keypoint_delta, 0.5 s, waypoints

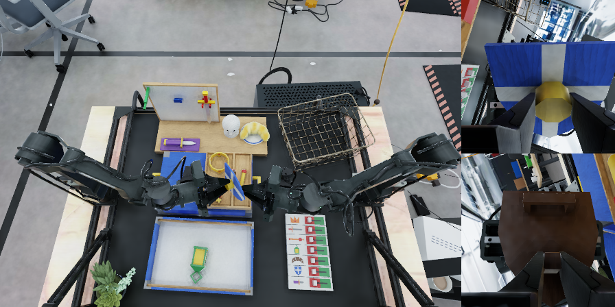R 38 693 205, -96 9 25, 0 94 -35, 12. L -15 699 222, 97 9 24, 0 -94 34, 26. Camera 910, 0 91 42, 100 0 0

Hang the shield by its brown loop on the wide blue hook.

R501500499499484506499515494 L500501500500523491500475509
